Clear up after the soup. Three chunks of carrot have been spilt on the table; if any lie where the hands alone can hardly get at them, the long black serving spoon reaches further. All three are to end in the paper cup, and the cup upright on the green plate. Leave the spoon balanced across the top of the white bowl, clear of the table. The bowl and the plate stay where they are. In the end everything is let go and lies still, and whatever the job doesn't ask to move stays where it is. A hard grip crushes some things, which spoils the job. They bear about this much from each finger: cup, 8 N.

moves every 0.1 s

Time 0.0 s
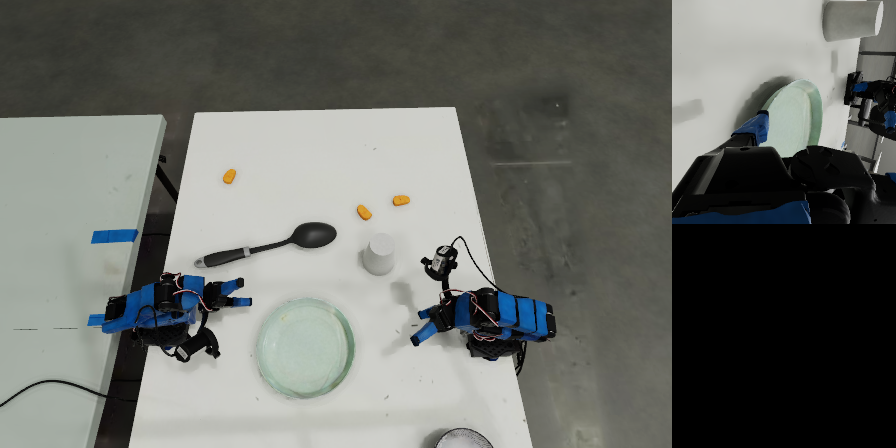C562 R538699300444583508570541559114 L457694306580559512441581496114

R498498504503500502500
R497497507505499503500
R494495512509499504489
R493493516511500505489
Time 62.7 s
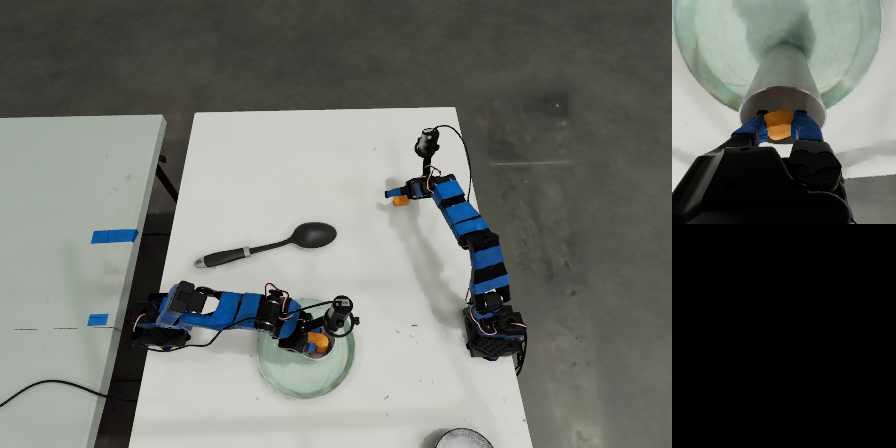C562 R542702378485589544598509515067 L489690286536593494481500402024

L502512497
L502505497
L501505497
L502507497
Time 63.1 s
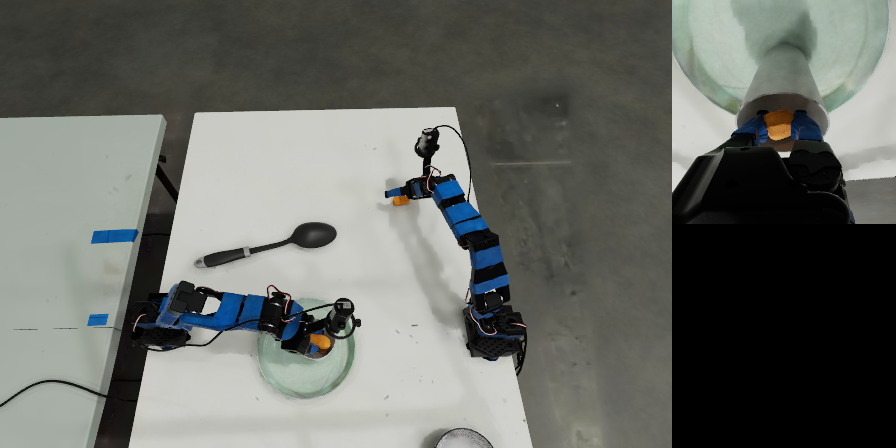C562 R542702378485589544598509515067 L490692286537593493481500402024

L502507497
L502506497
L501506497
L502507497
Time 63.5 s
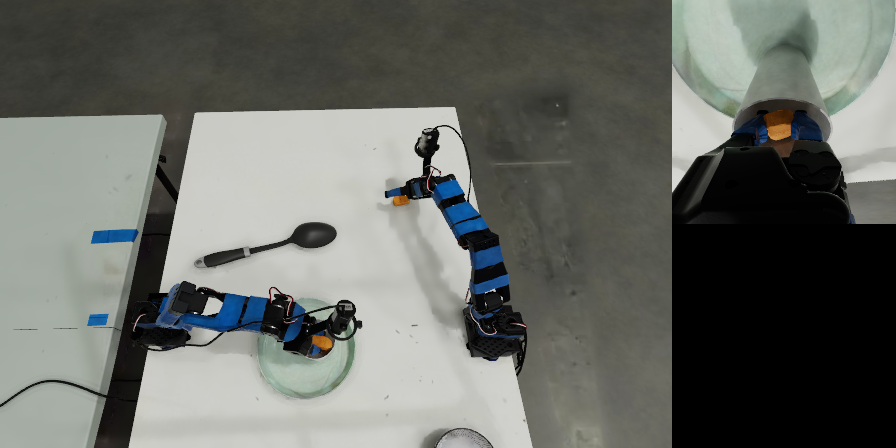C562 R542702378485589544598509515067 L491694286537593493481500402024

L501505497500500501514
L500503497500501501507
L500500497500501499505
L500500497
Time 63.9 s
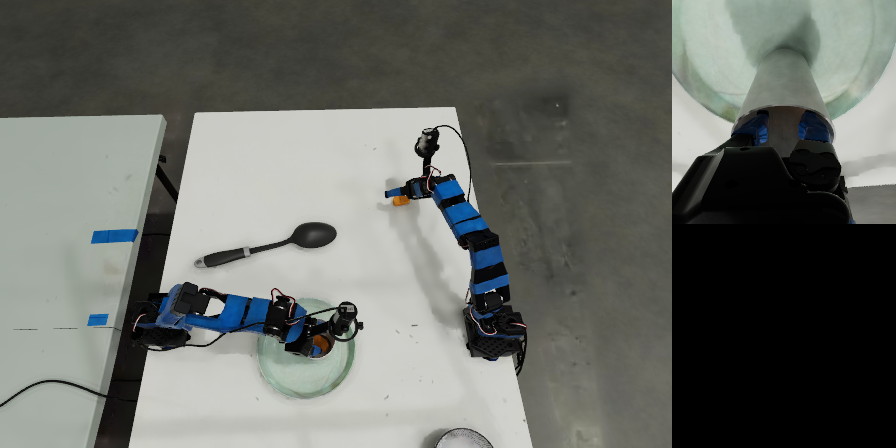C562 R542702378485589544598509515067 L491696286536593494481500402031

L500501497
L501500498
hold
L500500498
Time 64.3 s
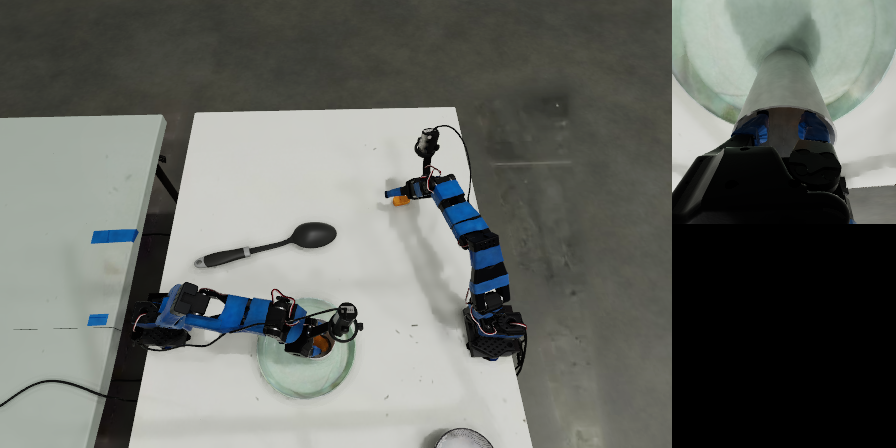C562 R542702378485589544598509515067 L491696286536593494481500402031

hold
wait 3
R500508502 L498492499
R499515503501499500500 L497484500499500498500
R499520502 L495480501
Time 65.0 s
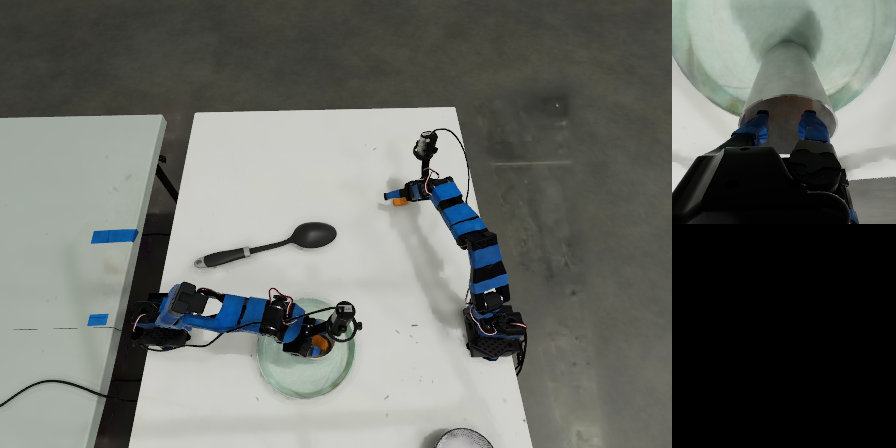C562 R542706379485589544598509515067 L490692285538592493481500402031

R500521501500500500500 L493481503
R498520500 L491479504
R495515500500498500500 L489475505500500498500
R492507500 L488479514500498497500
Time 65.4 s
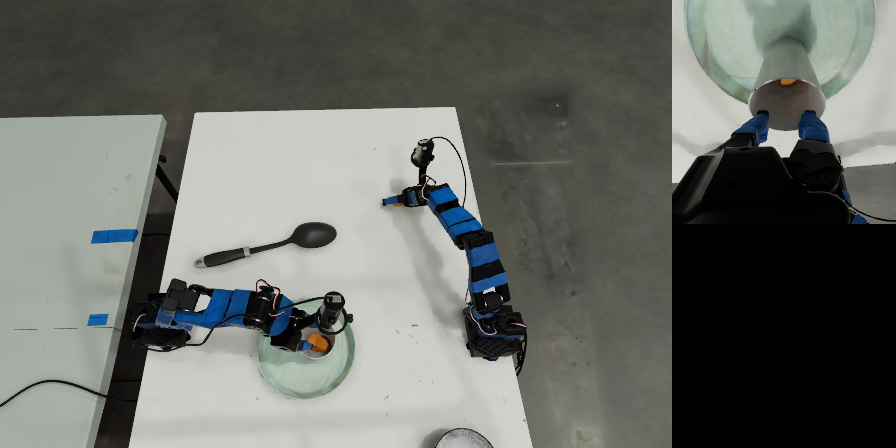C562 R542712379485589543598509515067 L486683286540591492480501402031

R491505498500497500500 L488486524501496498500
R492504498500497500460 L489496531503495500507
R495503498500498500460 L490501534503494500507
R497503499500499500460 L490506533503494501508
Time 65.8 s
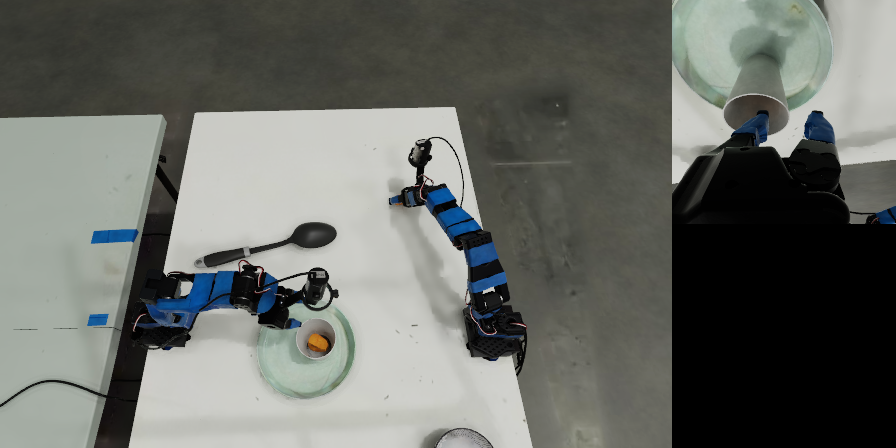C562 R540712379484588544598510517042 L481682297540592498485504401037

R498504498499499500460 L490506532503493501500
R498504498499499499460 L488507532503493502500
R498503498499499500460 L487508531503494502500
R498497498 L486508530503493502500
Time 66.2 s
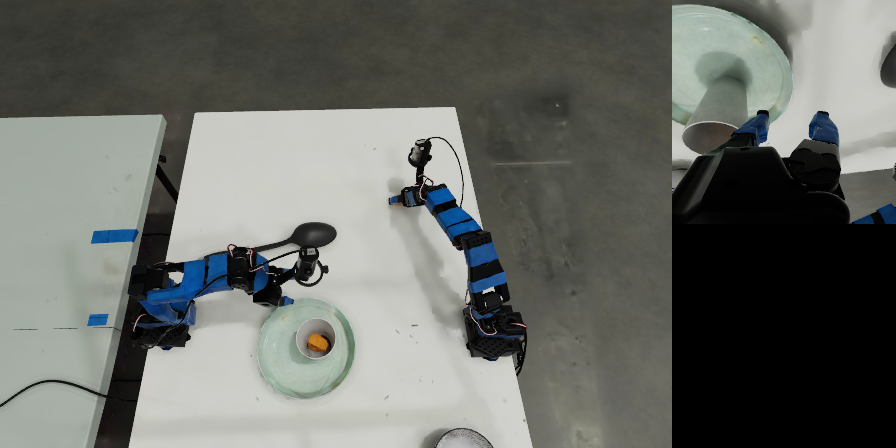C562 R540712380484588544598510517042 L477685307538592504492508401040

R499491499500499500490 L486507527502494502500
R499490500 L490505519502495502500
R500485500 L492504514501496501505
R500480501 L492503514502497501505
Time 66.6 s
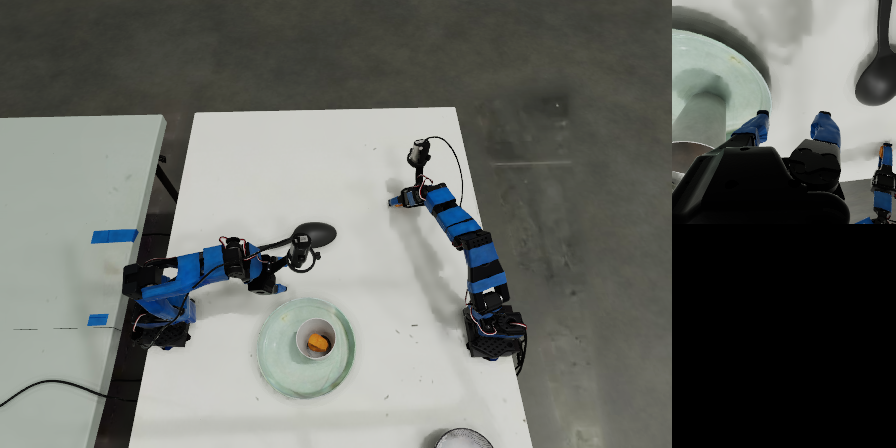C562 R540711378485590541598509517042 L472687315535593508497510401043

R500478503 L491503514501497501500
R500481504503500501490 L493503511501497501500
R500485504503500501490 L494503509501497501500
R500487503 L495502509
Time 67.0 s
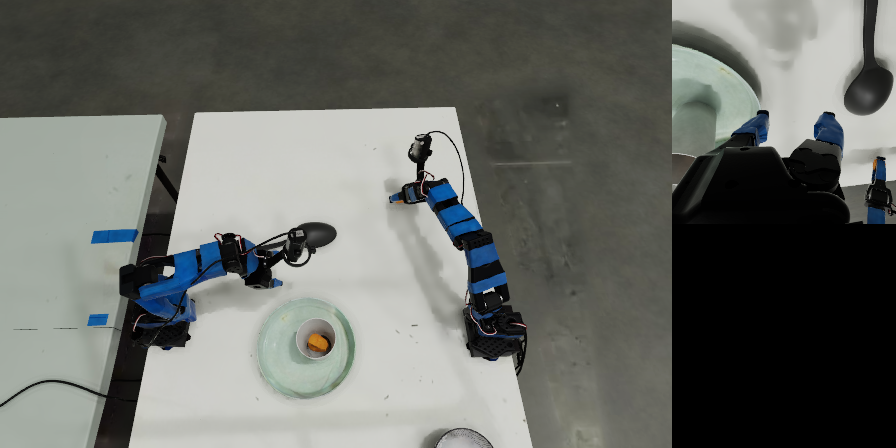C562 R540707378484590541598509517042 L470688318534593510499511401044

R500488502 L494502509501497500500
R500487503 L494502509501497501500
R500488503 L494502509
R500490502 L495502507
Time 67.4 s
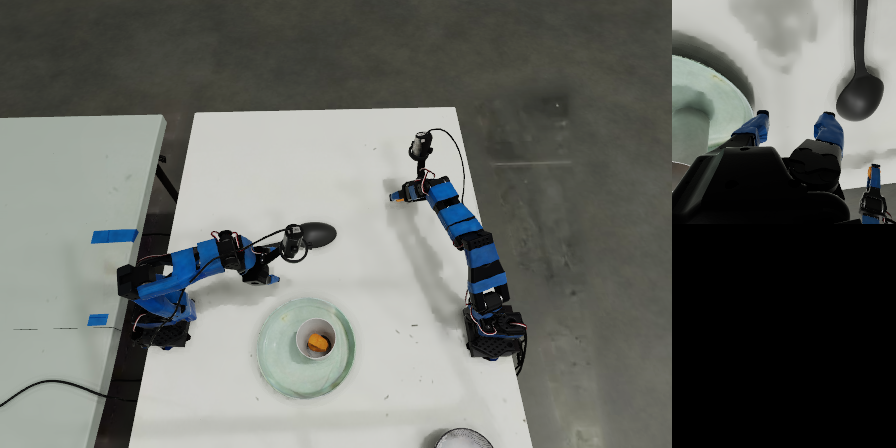C562 R540705378484590541598509517042 L468689320533594511501512401044

R501491502 L497501504
R501492502 L498500503
R500492502 L498500503
R500493502 L498500503
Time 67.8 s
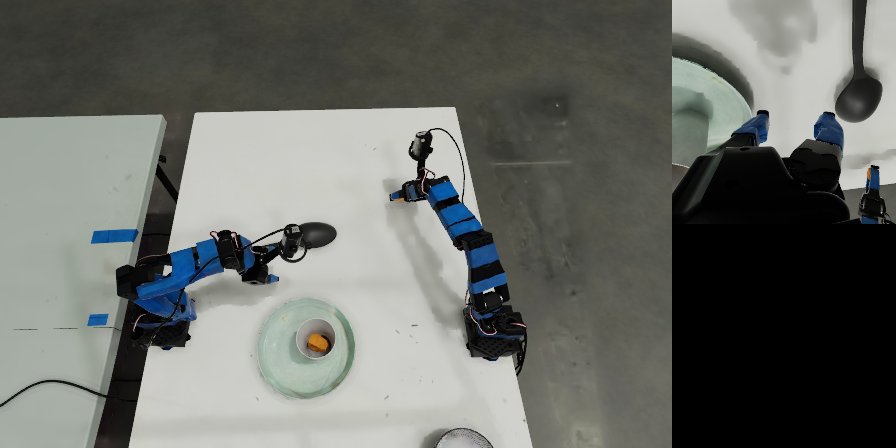C562 R540705378484590542598509518042 L467689320533594512501512401044

R500492502 L498500503
R500495501 L499500503
R500496501
hold
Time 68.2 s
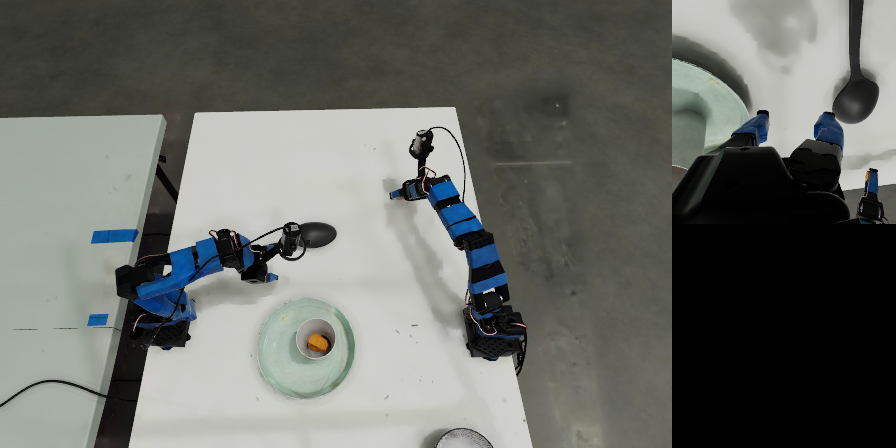C562 R540703378484589542598509518042 L467689321533594512502512401044

hold
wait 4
R494500497500498500490 L497501502500499500500
R488502494501496500490 L493502505500498500500
R480500489501493501490 L488504510501497501500
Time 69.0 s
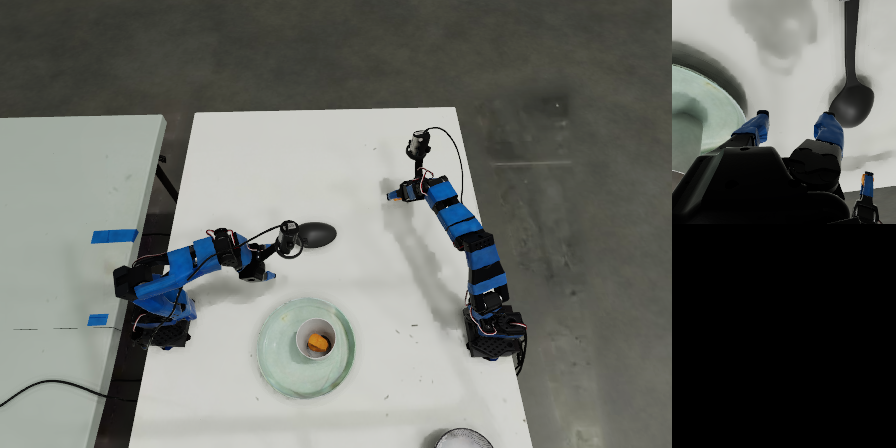C562 R538703377483589543598510520042 L466690322532594513503513401044

R476497487500493501490 L485506513501496502500
R473493485501493502490 L481508516501495502500
R472493482500492502490 L479509518502494503500
R473493480500492502490 L475511517501494503506
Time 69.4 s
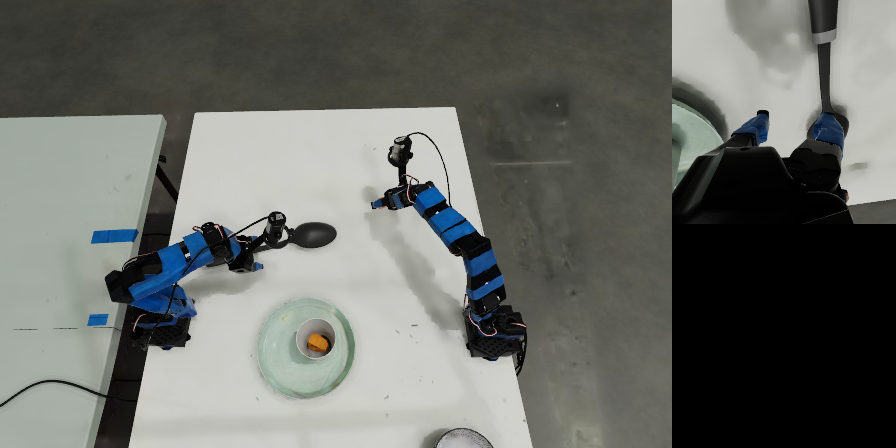C562 R526700370476588540594511532042 L456694329527595517510515402045

R473493479500492502490 L473511516501494503506
R475494478499492501490 L472511513501493504506
R476494477499492501490 L472511512501493503500
R476495475499492501490 L474511509500494503500
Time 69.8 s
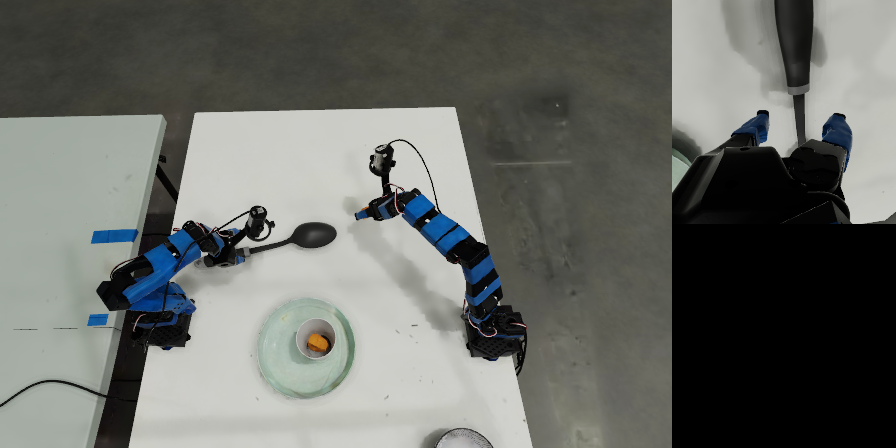C562 R516697361469587537589514543042 L444698335520596521518517403052

R477495474499492501490 L475510506500494503500
R479494474499492501490 L482507504500496502500
R480494473499492501490 L487505502500497502500
R481494471498491501490 L494502501
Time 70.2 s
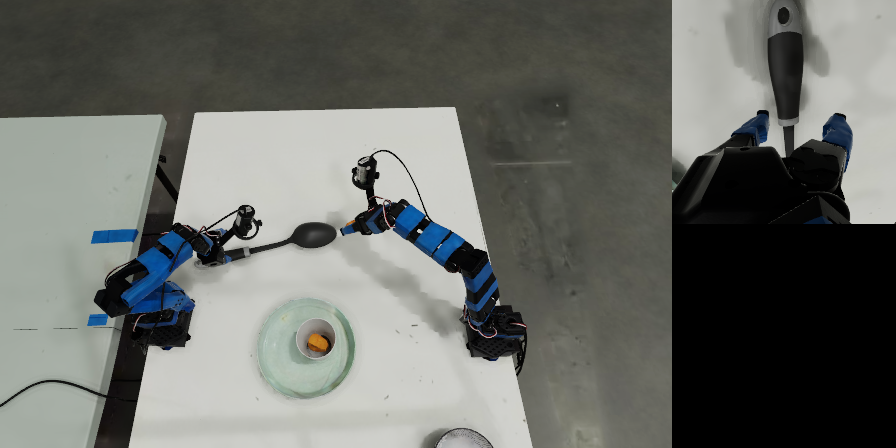C562 R507693350462587532583516554042 L437701336516596521522517404052

R483494471498491500490
R484495471498492501490
R485495470498492501490
R486494469499491501490
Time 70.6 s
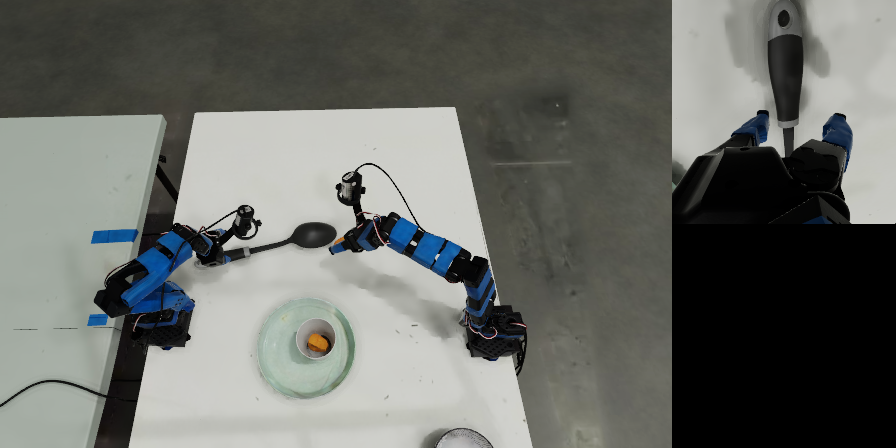C562 R501690338457587526575518563042 L437701336516596521523517404052

R487494468498491500490
R488494468498492500490
R489494468498492501490
R491493468499491501490
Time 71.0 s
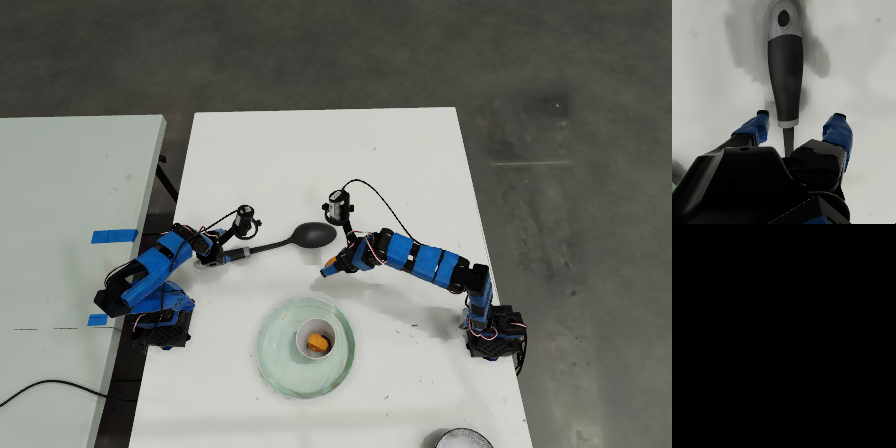C562 R496688326454587519568520571042 L437701336516596521523517404052

R493493468499491501490
R494494467498491500490
R495494466498491500490
R496493466498491501490
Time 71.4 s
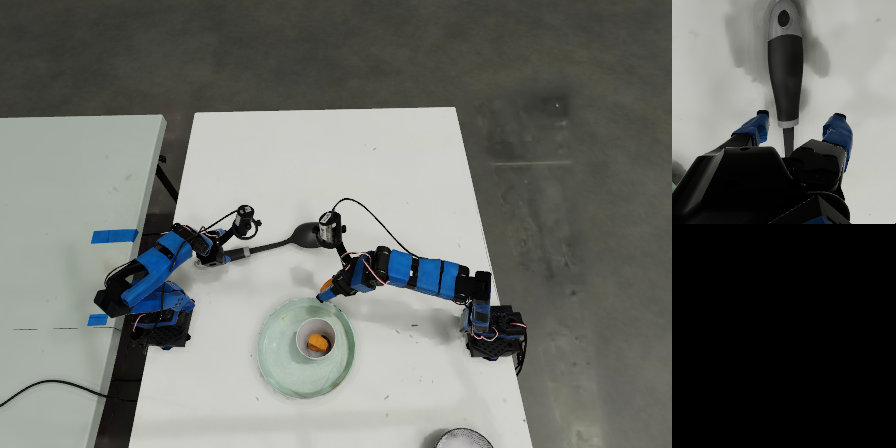C562 R494684311451587510557522579042 L437701336516596521523517404052

R497492466498491501490
R498494467498491500490
R499495467498491501490
R498499469498492501490
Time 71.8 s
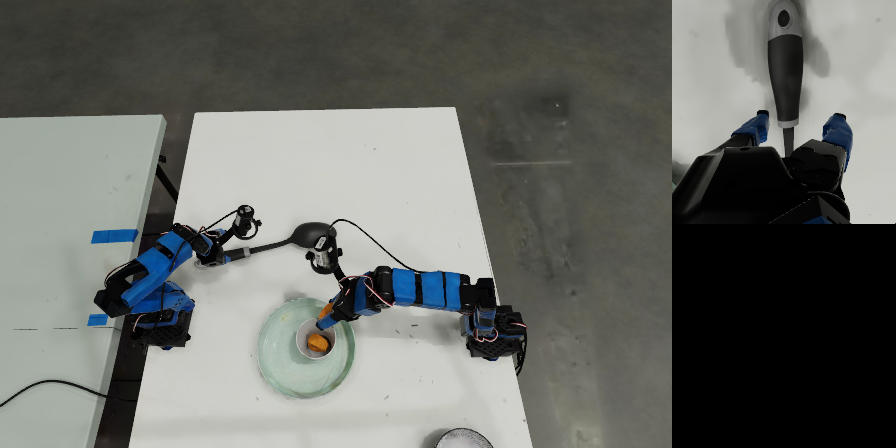C562 R493681297449586502546525585042 L437701336516596521523517404052

R496504471498492500490
R497505484499496499490
R494512492
R490516497500500500490
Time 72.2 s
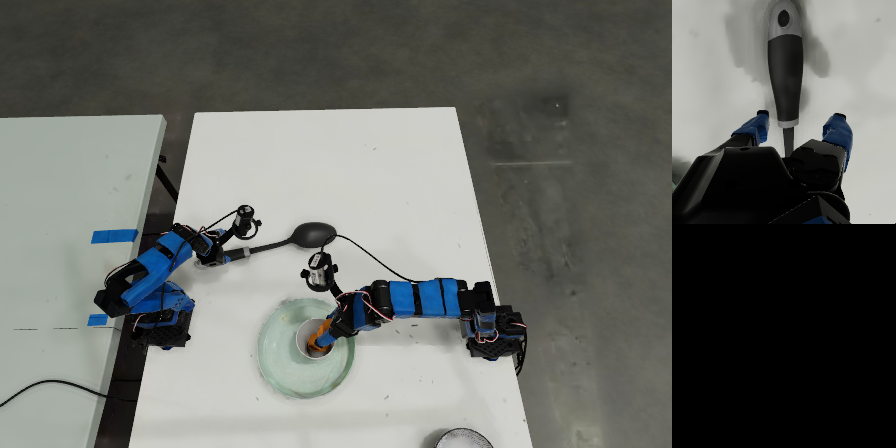C562 R492683291449586498541526588042 L437701336516596521523517404052

R492514497
R493510498
R491509499
R492511499
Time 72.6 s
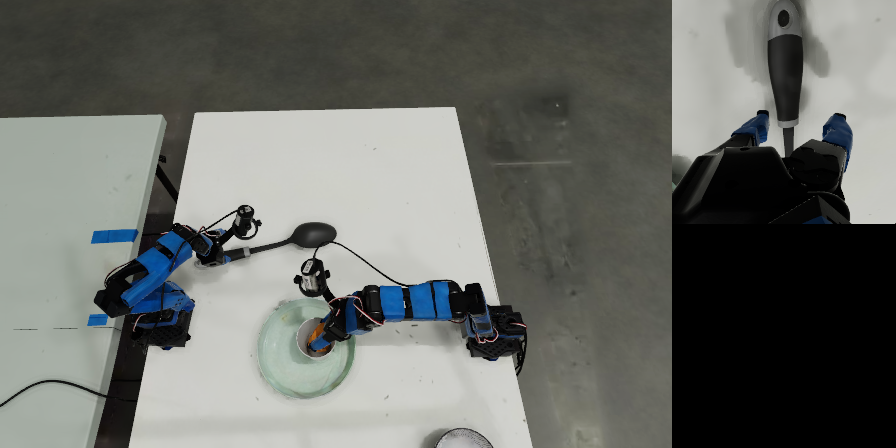C562 R489687291449586498540526588042 L437701336516596521523517404052

R495508499
R495507499
R494507499500500499490
R495508499
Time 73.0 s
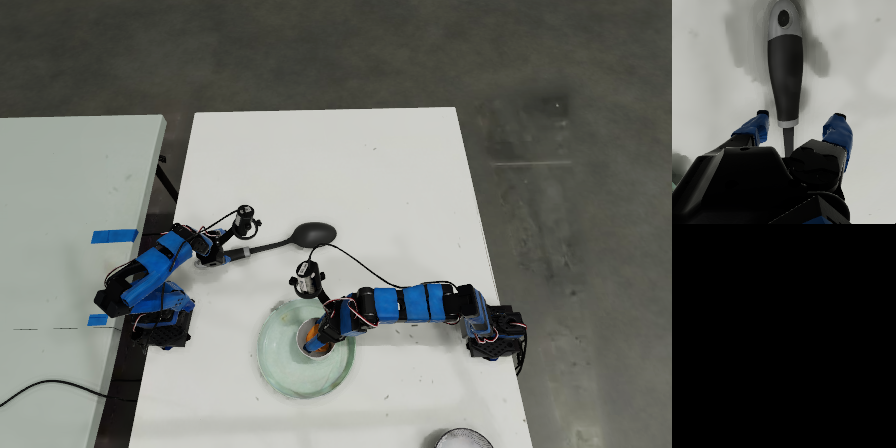C562 R487689290448586498540526588042 L437701336516596521523517404052

R496508499
R497508499
R498506499500500498514
R500505499500500498507
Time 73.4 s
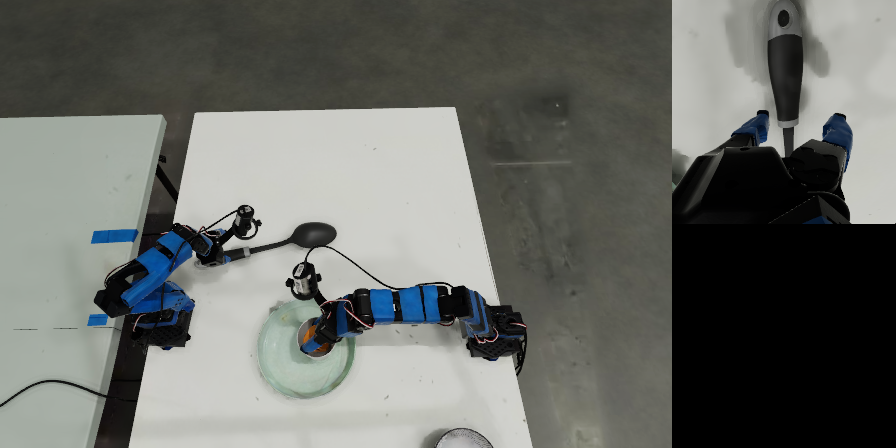C562 R485690290448586498540526588046 L437701336516596521523517404052

R500503499500500499505
R501504499
R501504499
R501504500
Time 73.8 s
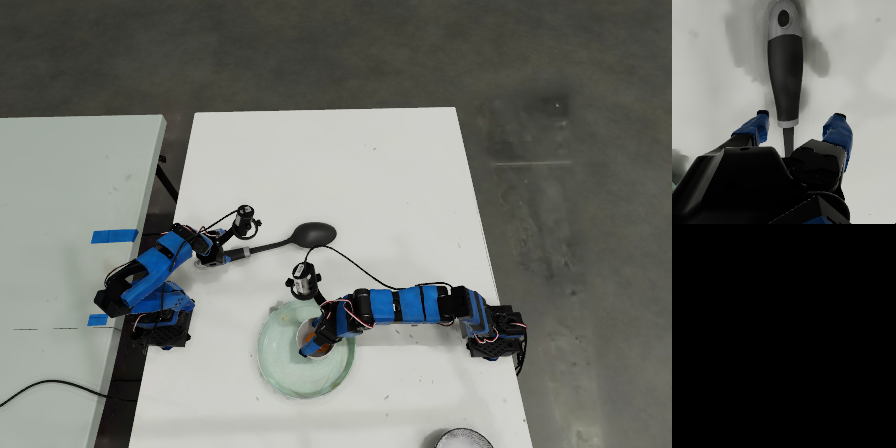C562 R485690290448586498540526588049 L437701336516596521523517404052

R500503499
R500502500
hold
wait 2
R504498501 L500505499
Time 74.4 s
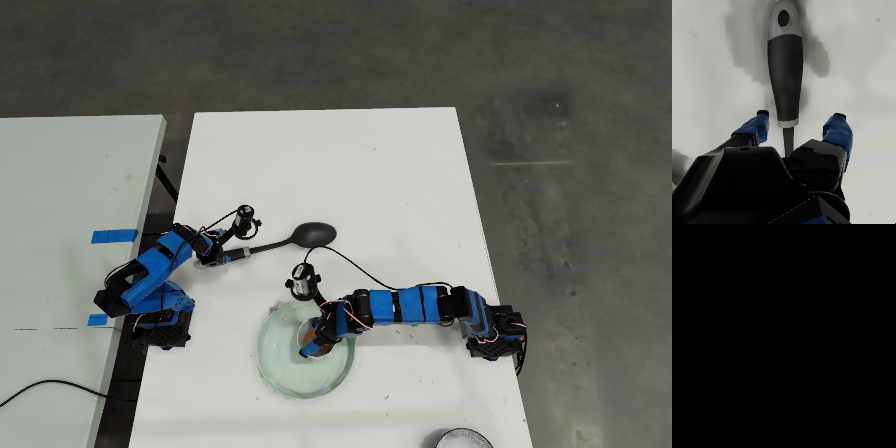C562 R486690290449586498540526588049 L437702336516596522523518404052

R509496501 L500509498499499500500
R512489501 L499514499
R513482501 L500518500
R515477502499502503500 L499520499
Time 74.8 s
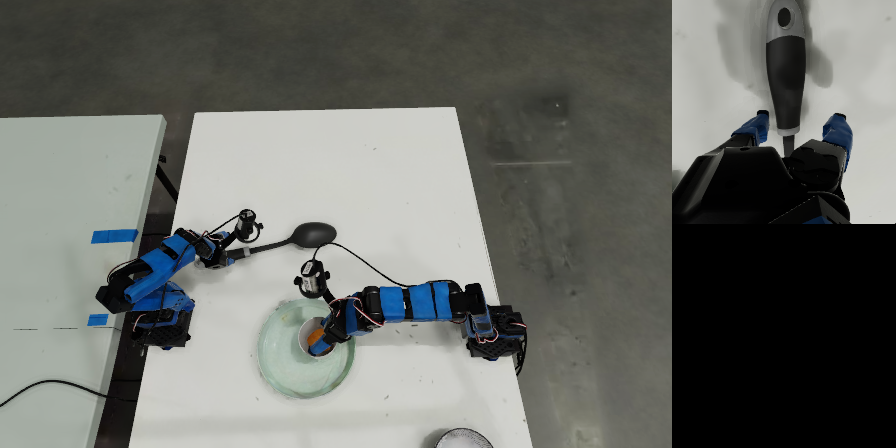C562 R491686290450586498540526588049 L438707337517596523523519405052

R517477502498504503500 L498518499
R516481503496507506500 L498515500498499502500
R514486504494510510500 L498512502498498501500
R513490504493512512500 L498507504499497501500
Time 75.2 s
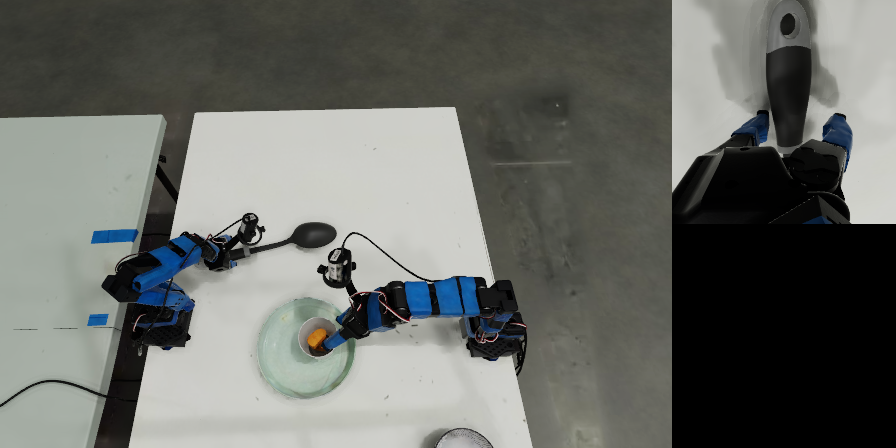C562 R497681291443582497547536581049 L437712337516596522525518405052

R513492503492512512500 L498503506500497500500
R513495503491512512500 L500501504500498500460
R513495503491511512500 L500500502500499500460
R513495503490511512500 L500501500500500500460
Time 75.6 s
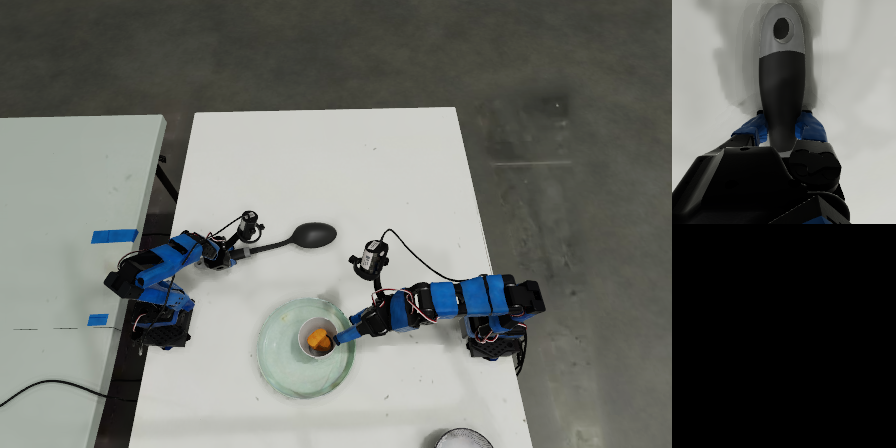C562 R503679291431572497553554566049 L437713339515596523527518405028

R512496503490511513500 L500501499499500500473
R512496503490510513500 L500501500499500500473
R513496503489510512500 L500501500500500500473
R513495504488510512500 L500496500
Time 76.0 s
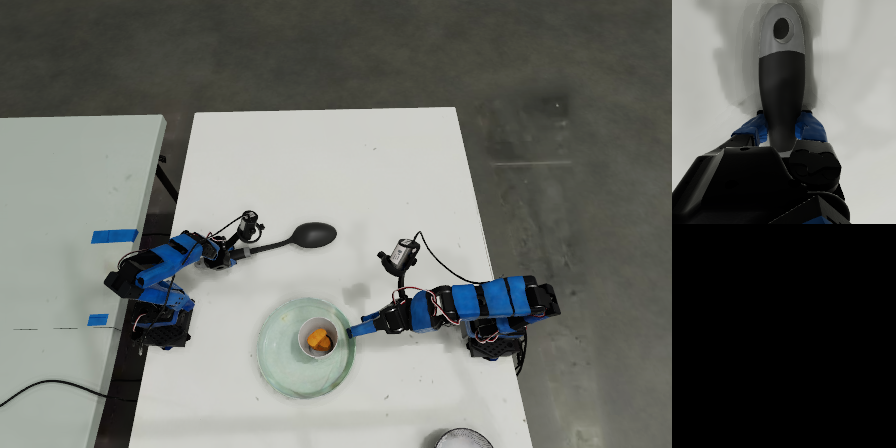C562 R508679292420560496551572547049 L437712339515596523527518405028

R513495504488509513500 L500491500
R512496504488509513500 L500485500
R512496504488508513500 L501481501
R507496503493505508500 L503486504503500498490
